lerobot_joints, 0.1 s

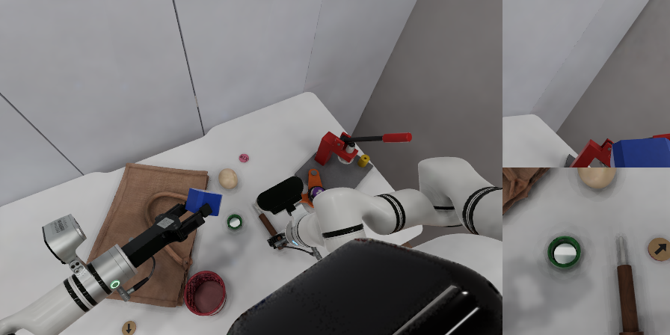R joints 35 110 -140 -113 20 98 74, 260 -101 78, 30 2 -95, 7 -100 0, 41. L joints -56 -62 20 -86 -63 -68 131, 328 65 285, 29 -94 -17, -71 -33 62, 51. Camera 103 65 776, 45 -23 -86, -46 -89 0
{"right_j1.pos": 34.8, "right_j2.pos": 110.1, "right_j3.pos": -140.5, "right_j4.pos": -112.6, "right_j5.pos": 19.8, "right_j6.pos": 98.1, "right_j7.pos": 74.0, "right_grip.pos": 69, "left_j1.pos": -56.4, "left_j2.pos": -61.9, "left_j3.pos": 20.0, "left_j4.pos": -86.3, "left_j5.pos": -62.5, "left_j6.pos": -67.9, "left_j7.pos": 131.1, "left_grip.pos": 86}

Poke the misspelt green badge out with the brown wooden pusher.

{"right_j1.pos": 34.8, "right_j2.pos": 109.9, "right_j3.pos": -140.5, "right_j4.pos": -112.7, "right_j5.pos": 19.9, "right_j6.pos": 98.0, "right_j7.pos": 74.0, "right_grip.pos": 68, "left_j1.pos": -47.7, "left_j2.pos": -71.0, "left_j3.pos": 14.0, "left_j4.pos": -89.6, "left_j5.pos": -69.8, "left_j6.pos": -66.7, "left_j7.pos": 147.2, "left_grip.pos": 69}
